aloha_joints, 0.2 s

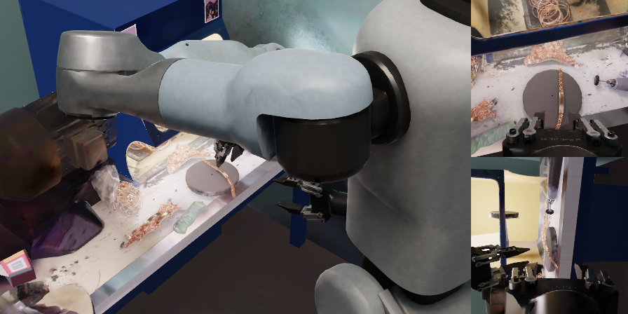R joints -81 67 2 97 99 1 -14, 401 -36 28, 85 50 -17, -15 -9 -98, 60. L joints -22 -66 76 -99 -141 -3 -72, 500 37 75, 41 6 -91, 11 -99 -1, 36. Camera -420 566 877, 69 -41 -60, -52 -86 0
[-0.379, -1.152, 1.328, -1.723, -2.462, -0.055, -1.255, 0.35, -1.410, 1.171, 0.041, 1.693, 1.722, 0.013, -0.238, 0.58]

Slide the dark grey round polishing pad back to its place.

[-0.412, -1.097, 1.315, -1.871, -2.477, -0.105, -1.315, 0.53, -1.410, 1.171, 0.041, 1.693, 1.722, 0.013, -0.238, 0.58]
